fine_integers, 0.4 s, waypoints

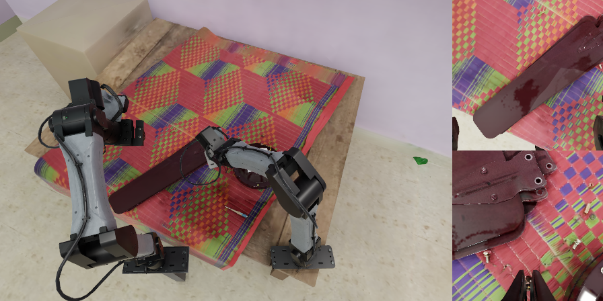R 358 25 79, 53 6 -84, 28 -96 11, 7. L 281 286 325, 48 1 -88, -1 -100 -1, 98. Camera -149 -10 923, 53 1 -85, -1 -100 -2
35785,2550,7928,29564,4659,8700,683,28082,28638,32528,-30343,156,-7827,9820

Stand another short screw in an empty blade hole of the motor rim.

33697,-647,10957,27147,2770,13827,114,28078,28620,32552,-30343,167,-7841,9820
